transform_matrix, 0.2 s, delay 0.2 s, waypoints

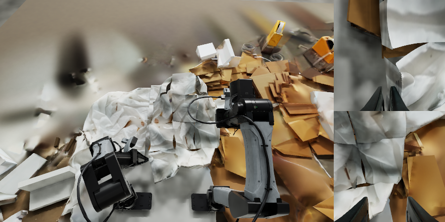R 256 -191 325, 39 -2 -92, -2 -100 2, 38. L 166 128 103, 16 -82 -55, 0 -56 83, 9. Camera -93 41 916, 55 -1 -83, 2 -100 2
right matrix: 0.921 -0.023 0.389 0.256 -0.015 -1.000 -0.024 -0.191 0.389 0.016 -0.921 0.325; gripper: 0.038
left matrix: 0.987 0.003 0.160 0.166 0.134 -0.562 -0.816 0.128 0.087 0.827 -0.555 0.103; gripper: 0.009

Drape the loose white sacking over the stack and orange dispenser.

right matrix: 0.921 -0.005 0.390 0.250 -0.002 -1.000 -0.008 -0.189 0.390 0.006 -0.921 0.323
left matrix: 0.987 0.009 0.163 0.167 0.140 -0.557 -0.819 0.128 0.084 0.831 -0.551 0.104; gripper: 0.000
